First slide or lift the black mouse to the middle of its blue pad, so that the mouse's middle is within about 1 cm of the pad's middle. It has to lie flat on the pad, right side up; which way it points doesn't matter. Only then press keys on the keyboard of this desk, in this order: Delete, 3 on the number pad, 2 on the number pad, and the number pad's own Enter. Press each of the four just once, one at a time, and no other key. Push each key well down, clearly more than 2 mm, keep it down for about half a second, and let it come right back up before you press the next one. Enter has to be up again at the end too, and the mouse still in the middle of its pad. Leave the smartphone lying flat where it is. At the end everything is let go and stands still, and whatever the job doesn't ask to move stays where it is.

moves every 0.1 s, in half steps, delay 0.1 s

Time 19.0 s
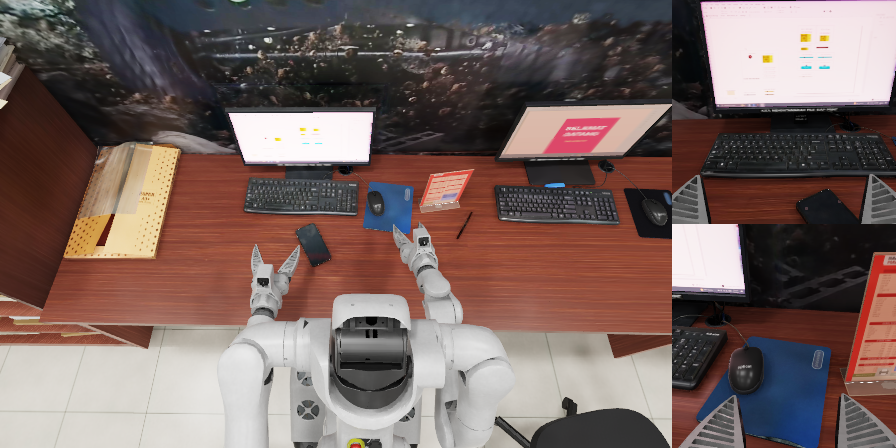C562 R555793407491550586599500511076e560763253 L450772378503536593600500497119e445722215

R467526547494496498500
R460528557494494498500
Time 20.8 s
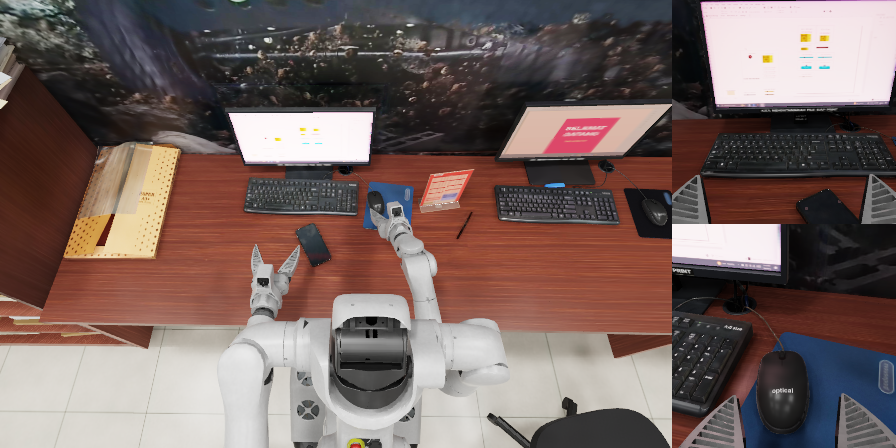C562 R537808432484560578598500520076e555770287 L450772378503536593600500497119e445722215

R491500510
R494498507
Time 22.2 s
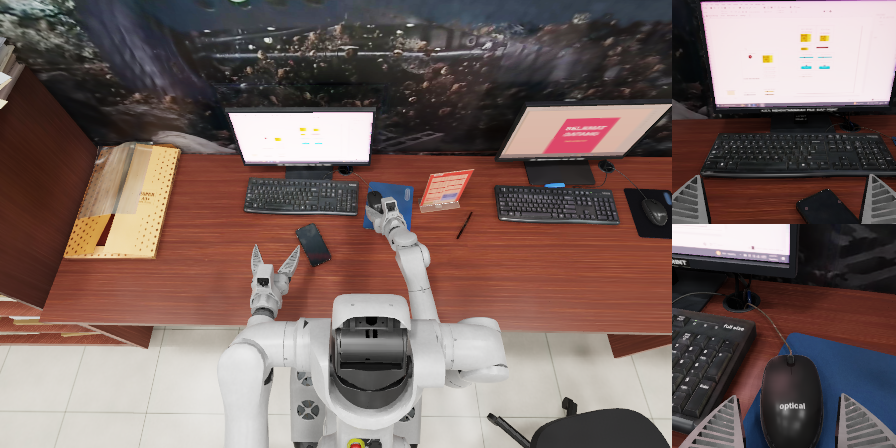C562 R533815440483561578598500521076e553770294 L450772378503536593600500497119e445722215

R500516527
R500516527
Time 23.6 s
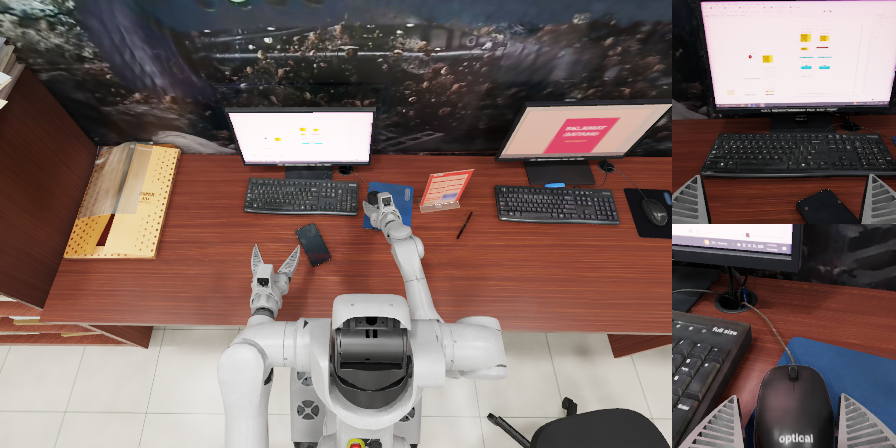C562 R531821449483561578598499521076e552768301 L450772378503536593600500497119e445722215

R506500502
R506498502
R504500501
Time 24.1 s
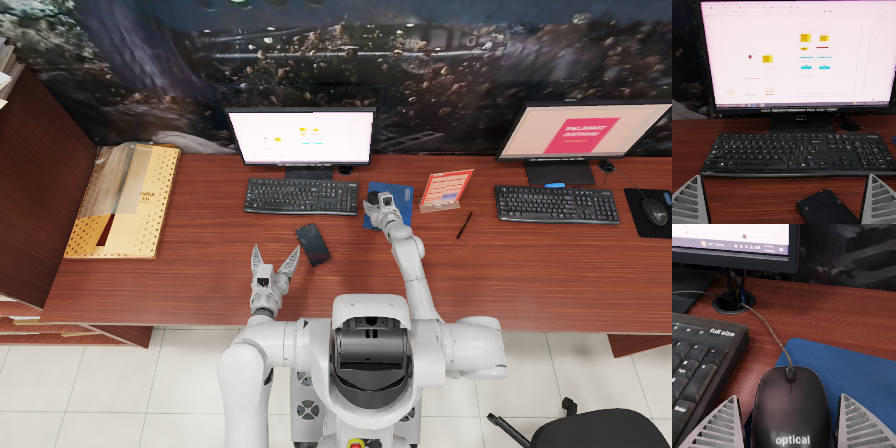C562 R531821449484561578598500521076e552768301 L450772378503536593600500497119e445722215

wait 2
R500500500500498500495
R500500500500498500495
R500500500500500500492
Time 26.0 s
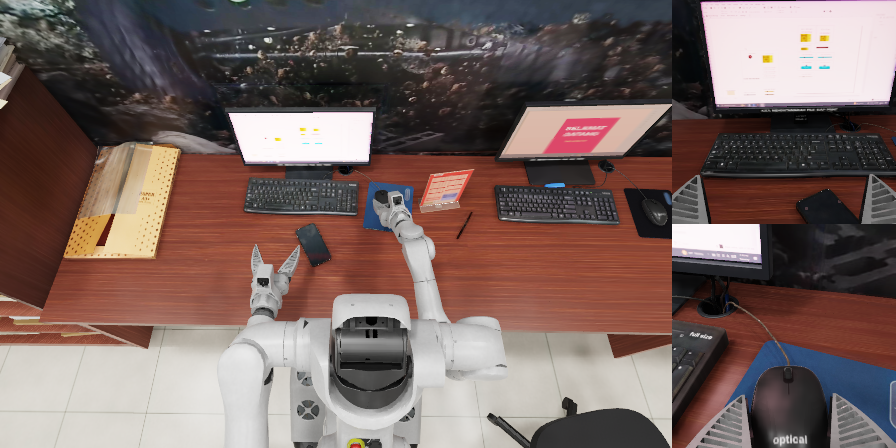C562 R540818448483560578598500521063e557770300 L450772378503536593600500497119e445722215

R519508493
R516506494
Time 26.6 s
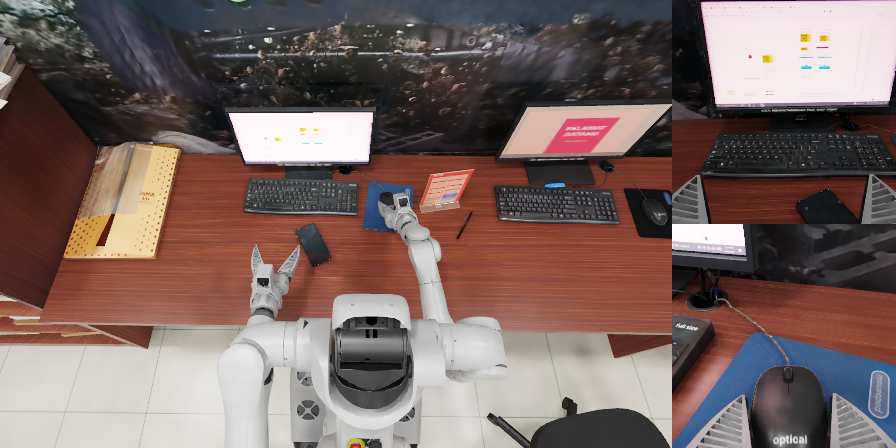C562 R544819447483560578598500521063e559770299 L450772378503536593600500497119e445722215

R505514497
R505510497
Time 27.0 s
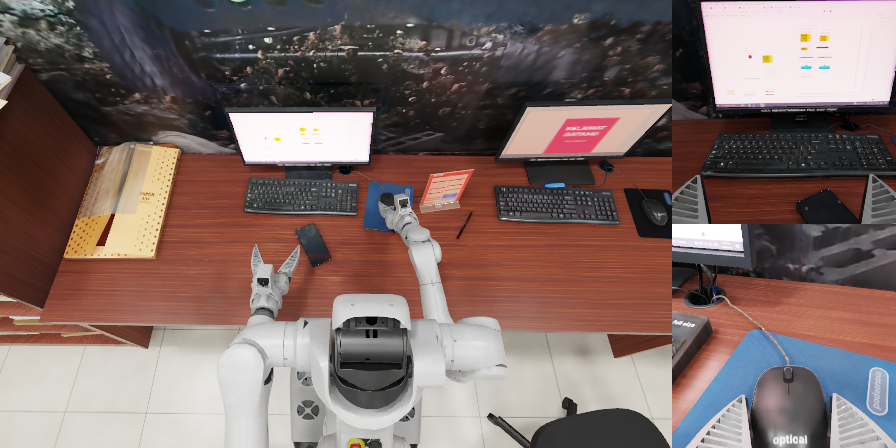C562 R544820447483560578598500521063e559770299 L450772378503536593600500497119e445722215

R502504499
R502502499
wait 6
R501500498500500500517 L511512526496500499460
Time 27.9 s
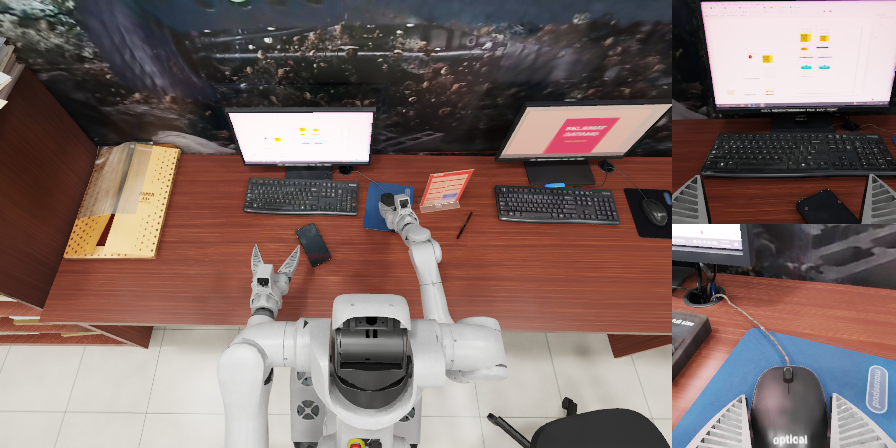C562 R545821447483560578598500521063e560770298 L450772378503536593600500497119e445722215

R501500498500500500517 L520524550494500500460
R500500500500500500512 L524524566496502501460
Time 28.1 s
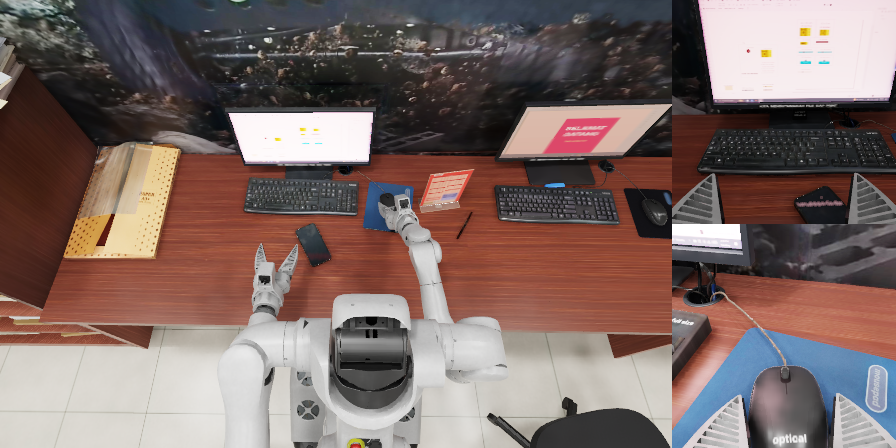C562 R545821447483560578598500521072e560770298 L452774381503538593600499497086e445727218

L516512544498502501460
L514514544496500501460
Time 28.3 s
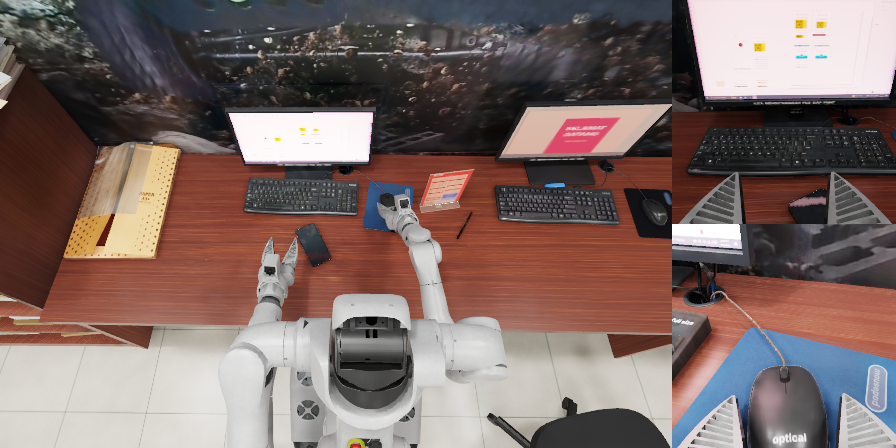C562 R545821447483560578598500521078e560770298 L454776387504539592600499496053e443737224

L521524554494500500460
L524524566496500501475
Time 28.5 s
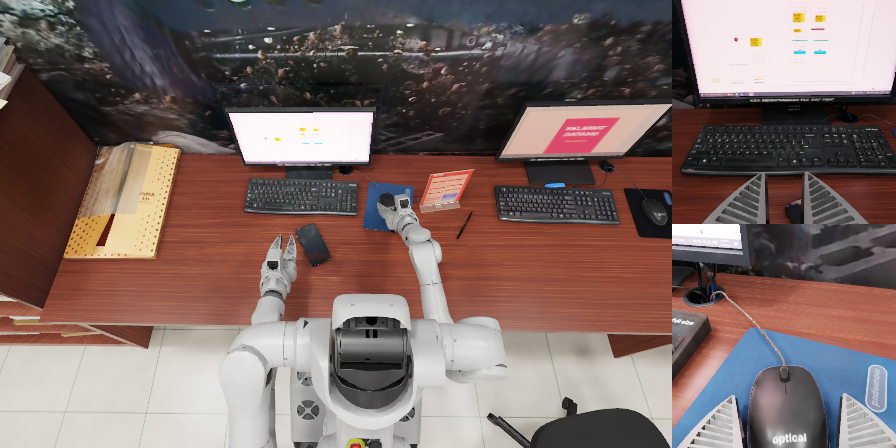C562 R545821447483560578598500521078e560770298 L456779391504542591600499496015e443743229

L512512543
R502480488 L512514543496500501500
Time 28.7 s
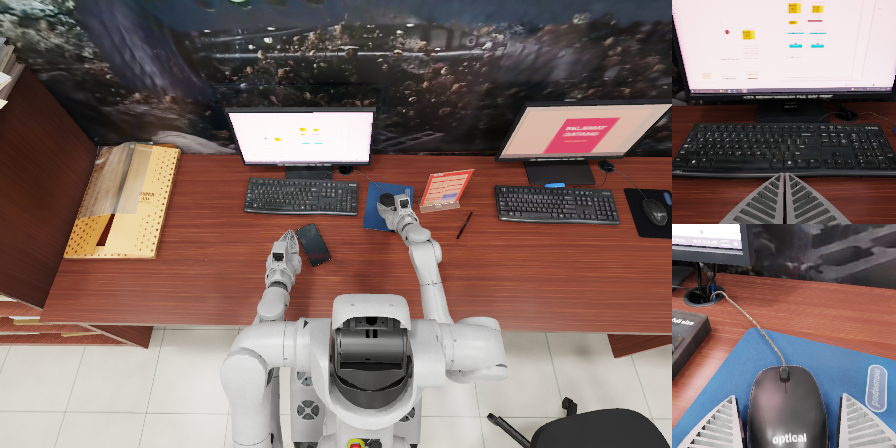C562 R545821447483560578598500521078e560770298 L458781396504543590600499496000e443751237

R504458478 L519528554493500502500
R507452471 L522528565493502502500
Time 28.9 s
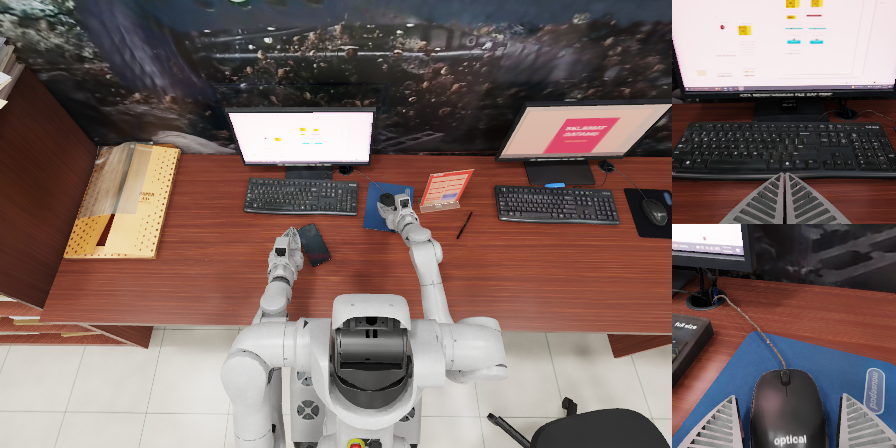C562 R545819446483560578598500521078e560770298 L459783399504544590600499496000e443754241

R504472478 L512514543
R509482471 L514512544498500501500
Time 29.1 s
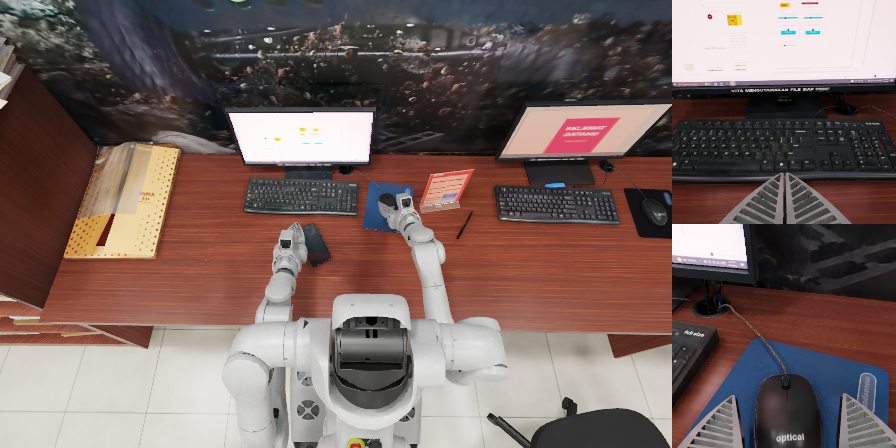C562 R545813443483560578598500521078e560771296 L462786406504547588600500495000e443761251

R515480458500500500500 L519526554494500500500
R519478451 L521530563492500500500
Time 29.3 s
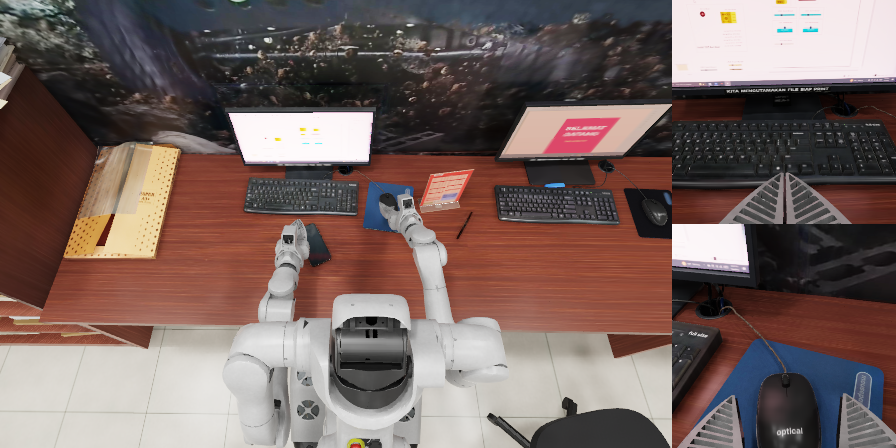C562 R546811441483560578598500521078e560771295 L463787409504548588600500495000e444763255

R510490466 L513514541
R510490467502500501500 L515514542498500501500
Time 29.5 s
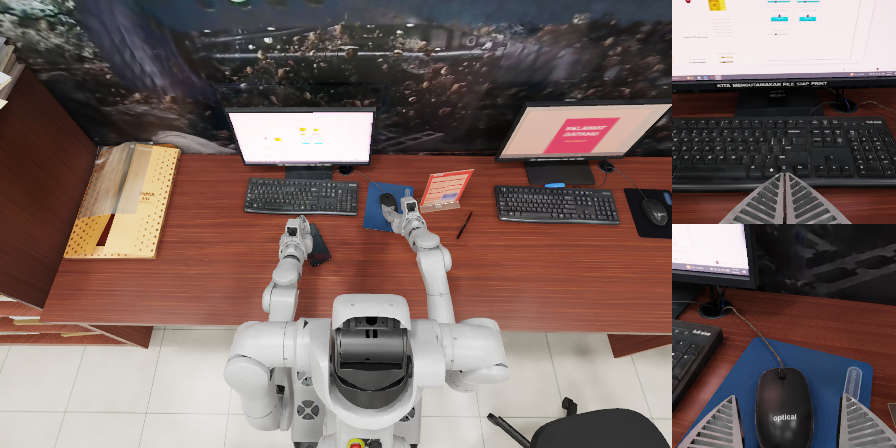C562 R548808436483560579598500521078e562771290 L466791416505551586600499495000e445767265

R513480458 L519528554494500500500
R515476450 L523532563492500500500
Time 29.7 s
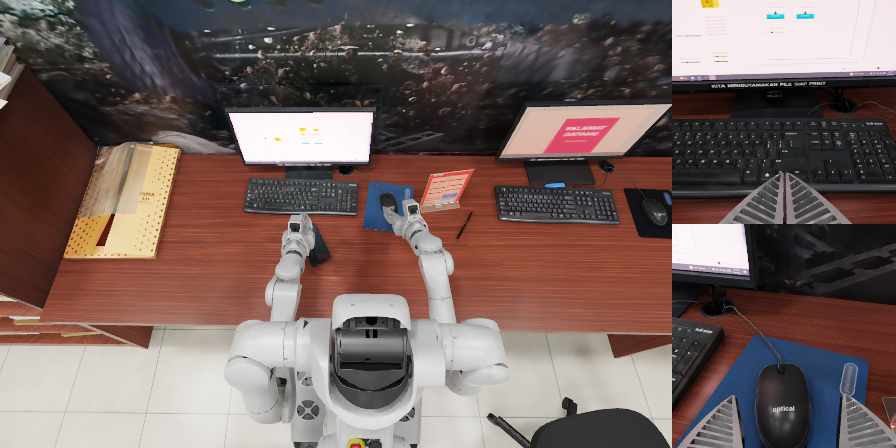C562 R549806433483559579598500521078e563771287 L468794420505552585600499495000e446769271

R508488467 L513514541
R510490467500500500500 L513514541498500501500
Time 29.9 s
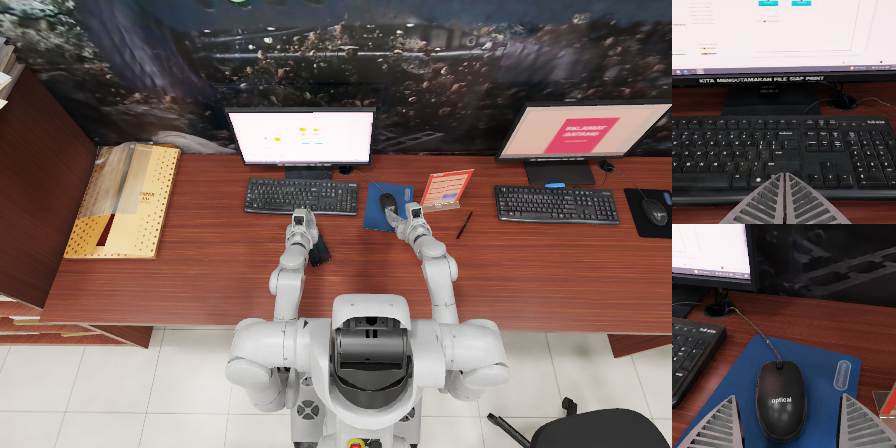C562 R550804429483558579598500521078e563771284 L470796425505554584600499495000e448770278

R513480458 L520528552494500500500
R516478448502500501500 L525532562492500500500
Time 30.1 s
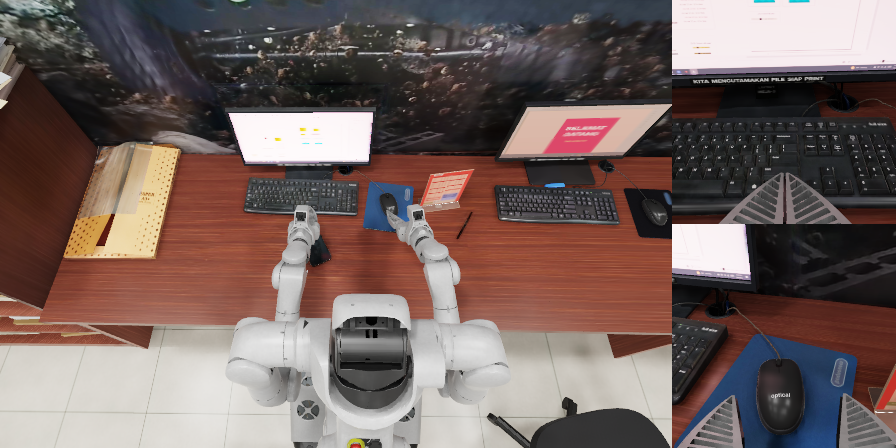C562 R552802426483558580598500521078e564771281 L471799429505556583600499495000e449771283

R510488466 L515516540
R502500486 L515516540496500501500
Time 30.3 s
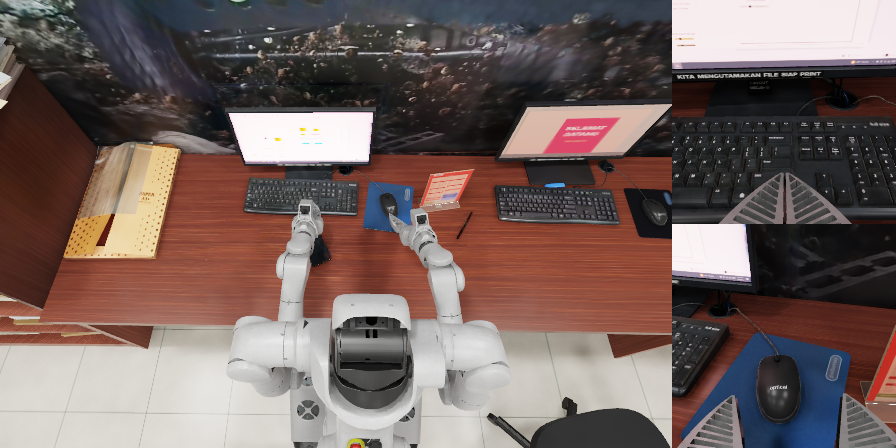C562 R553800422483557580598500521078e565771277 L474802435505558582600499494000e450771290

L518530551493500502500
L523528557494500500500
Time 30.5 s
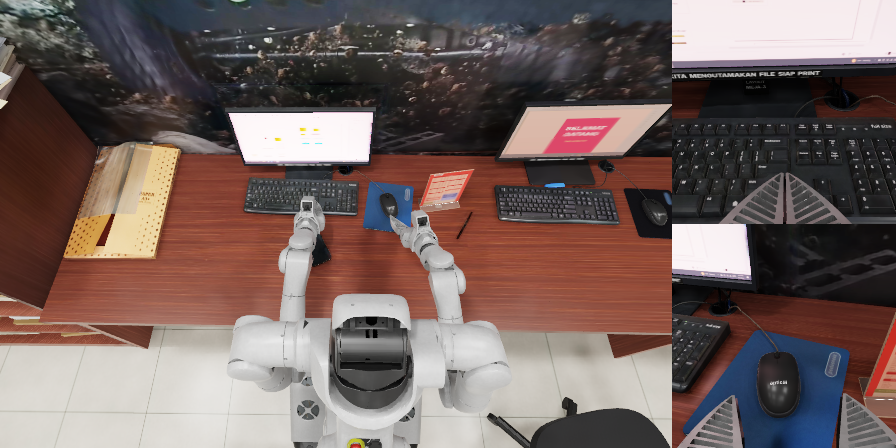C562 R553800421483557580598500521078e565771276 L475805439505559580600499494000e451771294

L515514542
L512510537498500499500
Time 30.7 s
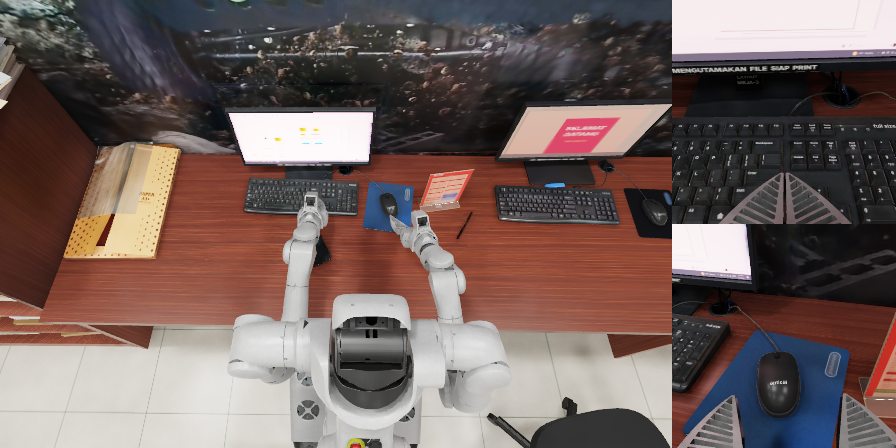C562 R553800421483557580598500521078e565771276 L477808443505561579600499494000e453771300

L511512534
L509510532498500501500
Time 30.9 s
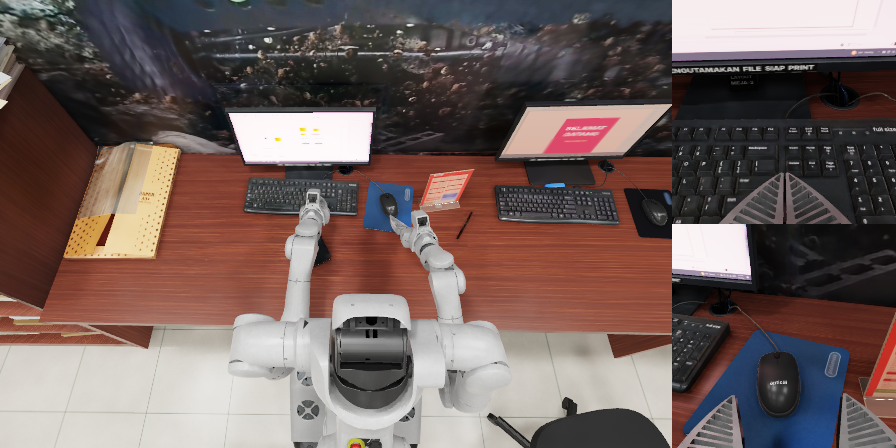C562 R553800421483557580598500521078e565771276 L479810446506562578600499494000e454770303

L506508527
L506506523
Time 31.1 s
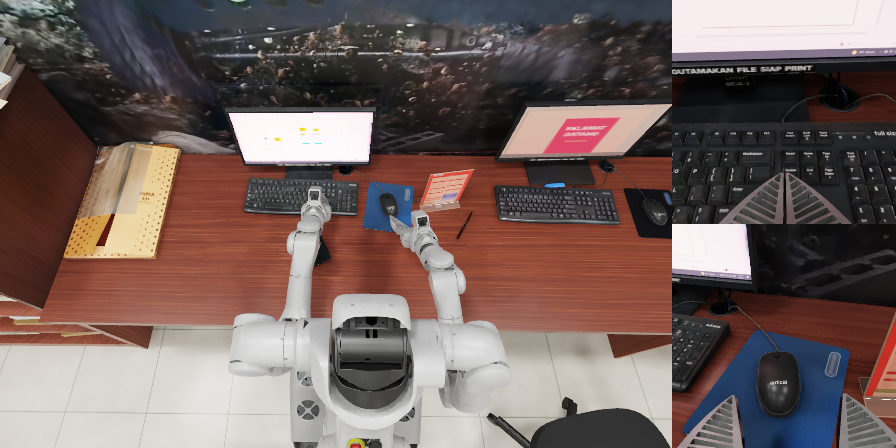C562 R553800421483557580598500521078e565771276 L480811449506563577600499494000e454770306

L505504518
L504502516498500499500
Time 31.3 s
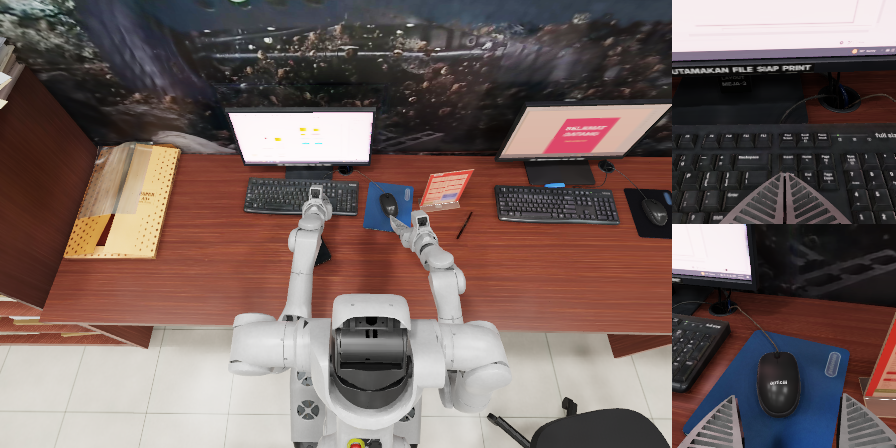C562 R553800421483557580598500521078e565771276 L480812451506563577600499494000e455769308

L502502513e492494519
L501502511
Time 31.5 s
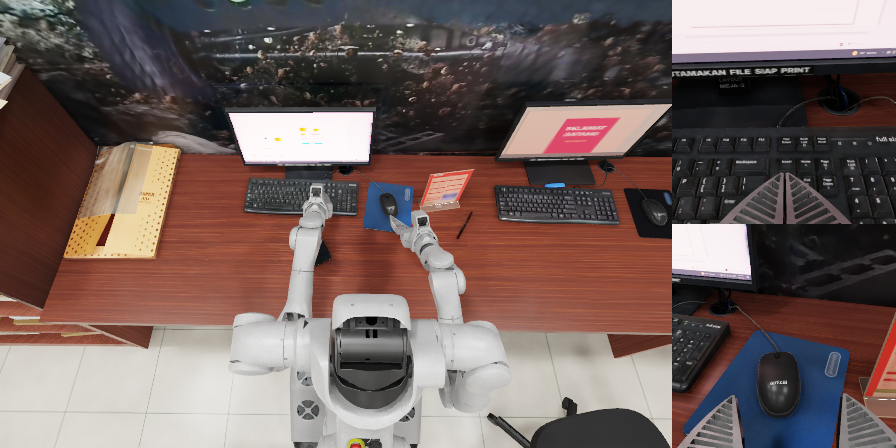C562 R553800421483557580598500521078e565771276 L481812452506564577600498494000e455769310

L500506508
L505504510
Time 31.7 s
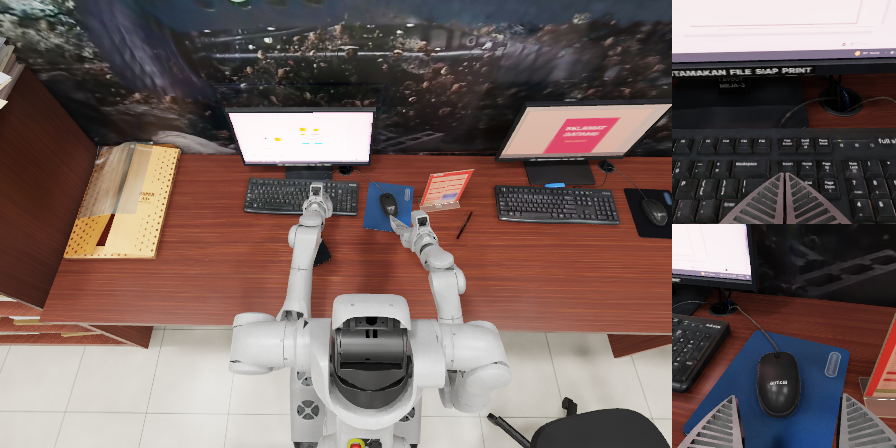C562 R553800421483557580598500521078e565771276 L481813453505564576600499494000e454769311

L505502510
L505498506
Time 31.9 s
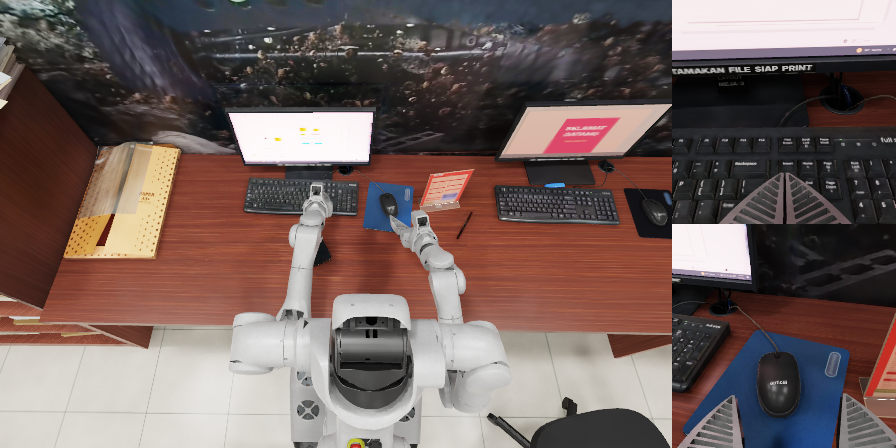C562 R553800421483557580598500521078e565771276 L481814454505564576600499494000e454768312

L503496503
L503496503
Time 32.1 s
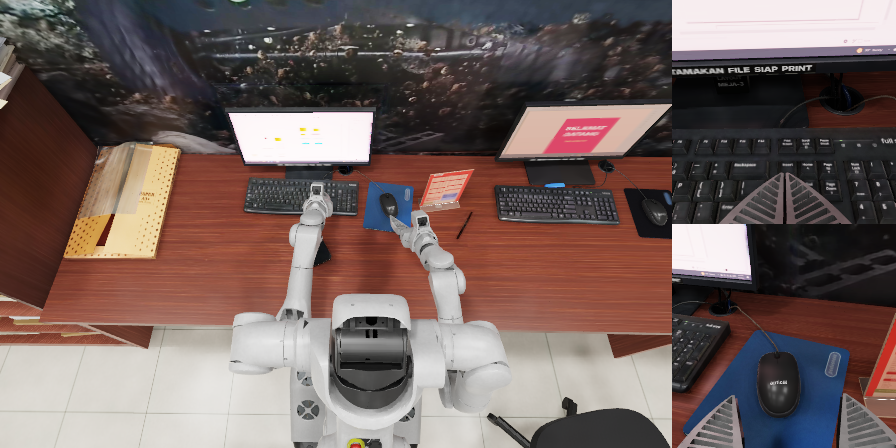C562 R553800421483557580598500521078e565771276 L481814454505564576600499494000e454768312

L503496503
L503496503
L504498501
hold
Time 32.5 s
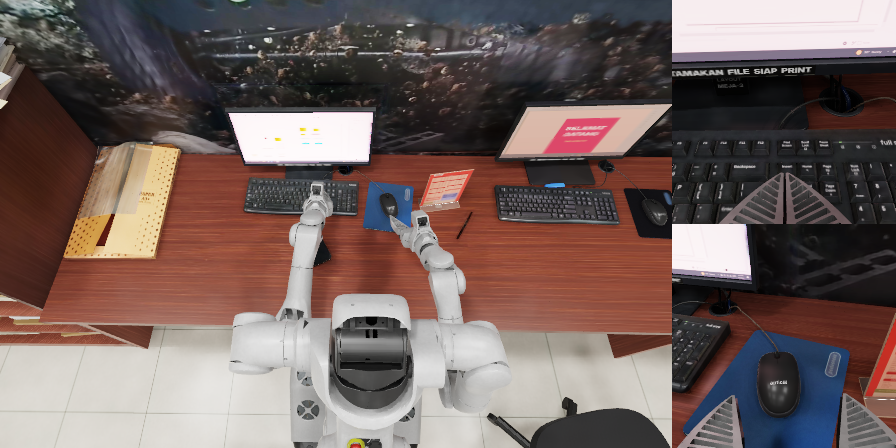C562 R553800421483557580598500521078e565771276 L481813454505564577600499494000e454768312

hold
hold
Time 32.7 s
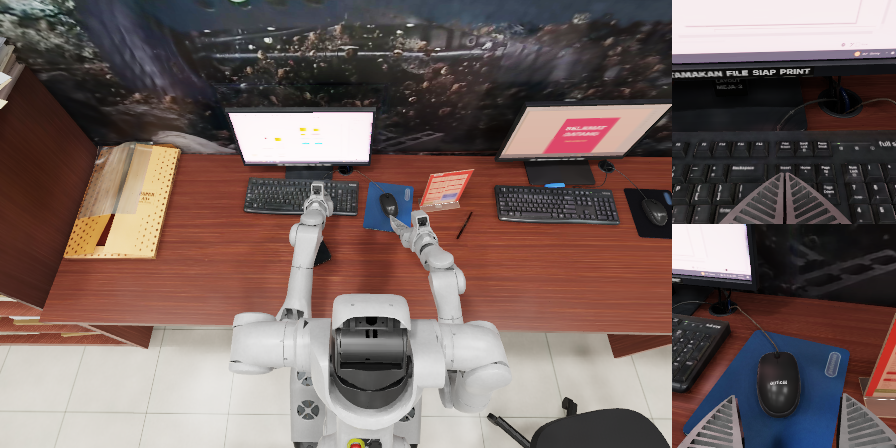C562 R553800421483557580598500521078e565771276 L481813454506564577600499494000e454768312

hold
L502508515
L503514530
L501512523
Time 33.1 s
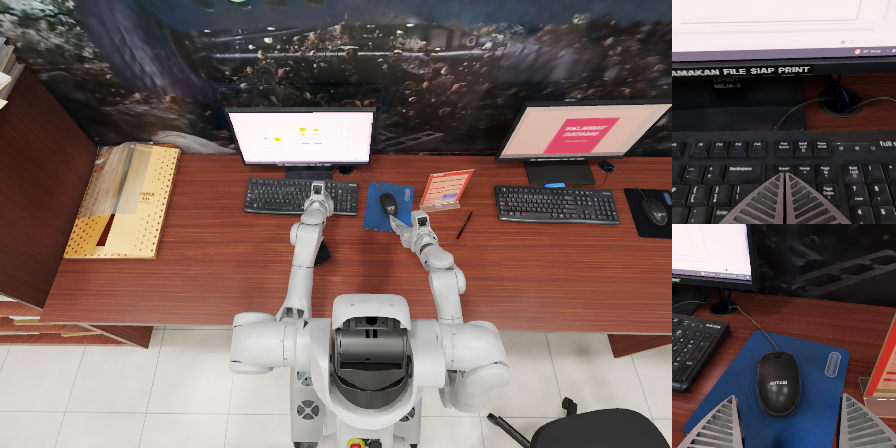C562 R553800421483557580598500521078e565771276 L482814455506564576600499494000e454768313

L499510510
L498510501
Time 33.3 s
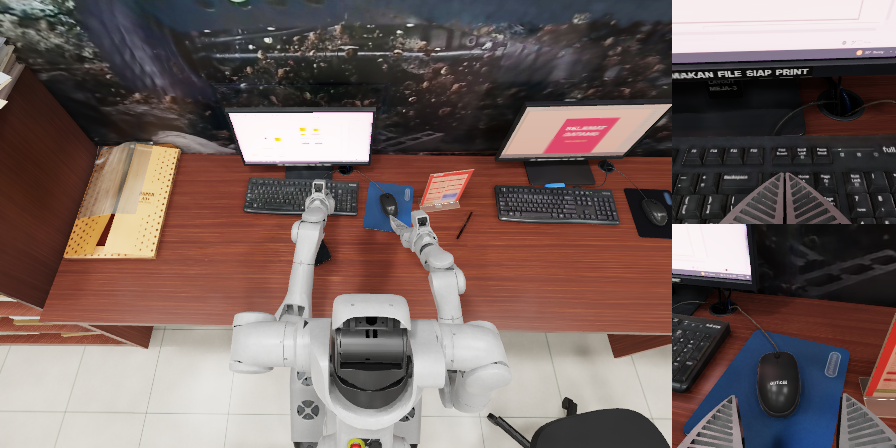C562 R553800421483557580598500521078e565771276 L482815458506564577600499494000e454767315

L497510497
L495510496
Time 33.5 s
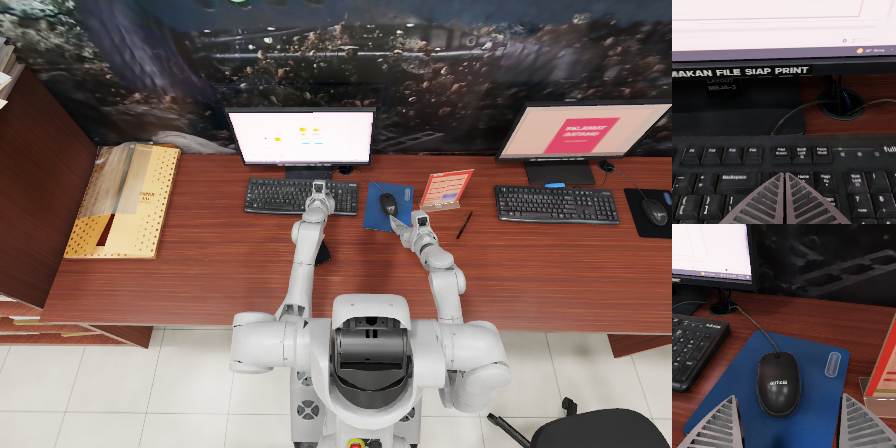C562 R553800421483557580598500521078e565771276 L482816458506564577600499494000e454767315

L495510494
L495508496
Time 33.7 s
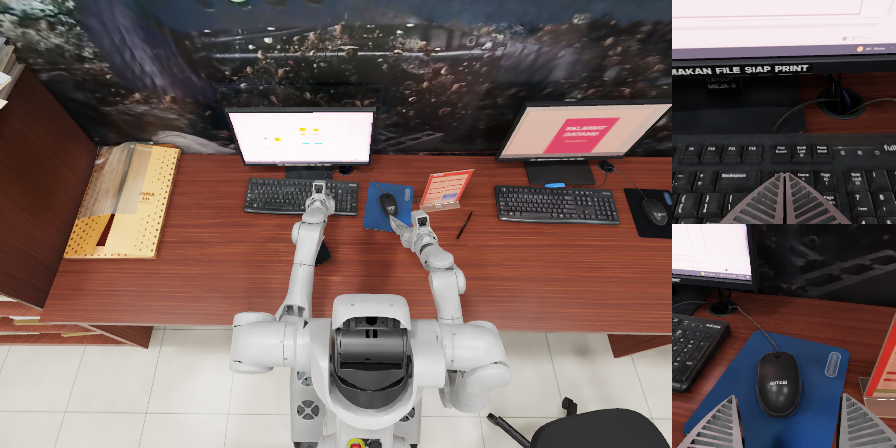C562 R553800421483557580598500521078e565771276 L482817458506564577600499494000e454768314

L495508496e486498504
L495506496e486498504
